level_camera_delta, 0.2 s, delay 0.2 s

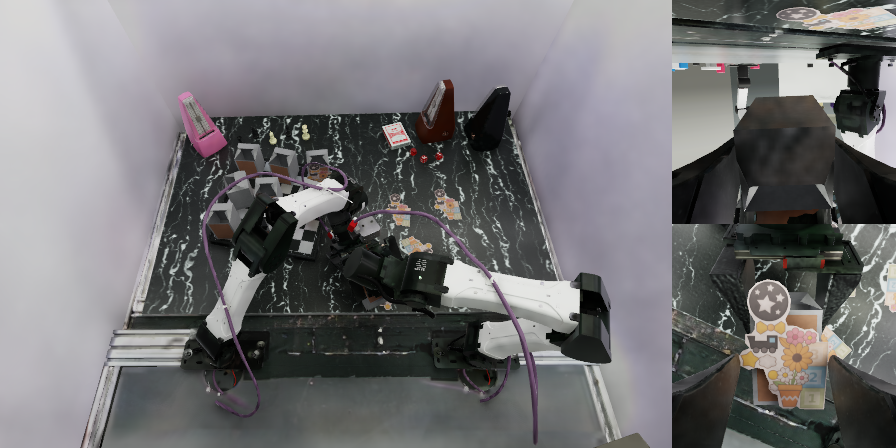R 51 789 301, -27 76 59, 90 -1 43, 72. L 43 860 323, 34 63 -70, 91 -1 42, 62. Camera 956, -3 88 48, 100 3 0

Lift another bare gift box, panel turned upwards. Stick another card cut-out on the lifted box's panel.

R498511504498500496497 L500500500500500500496
